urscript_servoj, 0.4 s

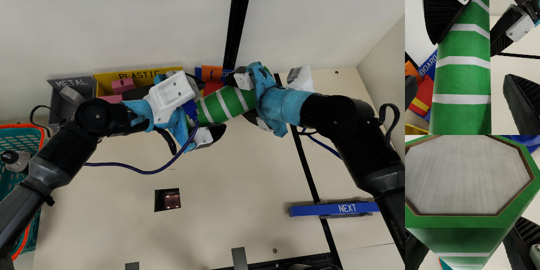R joints 5 81 -73 29 44 46, 404 -168 251, 64 39 -66, -52 -41 -74, 68. L joints -32 104 -90 -55 42 79, 382 -96 255, 30 -82 -49, -95 -26 -15, 91. Camera 114 -36 706, 41 -7 -91, -13 -99 2
servoj([0.0874, 1.4204, -1.2780, 0.4975, 0.7675, 0.7972]) # right
rq_move(67) # right
servoj([-0.5574, 1.8112, -1.5765, -0.9624, 0.7399, 1.3702]) # left
rq_move(4) # left

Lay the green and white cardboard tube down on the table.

rq_move(174) # right
servoj([-0.5916, 1.8842, -1.6268, -0.9905, 0.7042, 1.3860]) # left
rq_move(0) # left
